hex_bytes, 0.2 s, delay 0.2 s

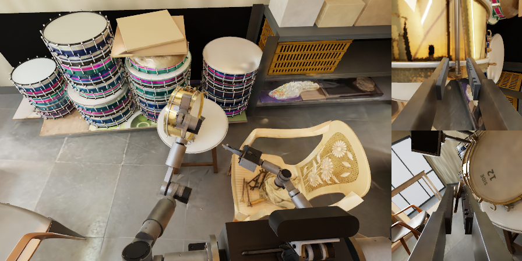R 160 963 592, -87 -1 49, 41 53 74, 9. L -46 899 799, 5 64 77, 22 -76 61, 21. Camera 1328, 1 81 58, 100 -1 0

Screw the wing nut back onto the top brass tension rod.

800800800800800800FFF7FC7FC812800800800C6B
